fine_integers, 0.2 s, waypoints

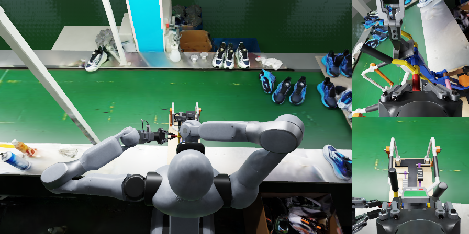R 360 -7 338, 50 1 -87, 3 -100 1, 58. L 353 69 268, 32 -75 -58, -88 -1 -47, 16. Camera -192 33 1330, 54 2 -84, 3 -100 -1
35996,-684,33763,-30306,-536,-8118,5792,35263,6852,26783,16215,-20137,12896,1616

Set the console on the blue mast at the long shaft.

35970,-687,33467,-30324,-541,-8114,1670,35261,6855,26786,16206,-20140,12894,0
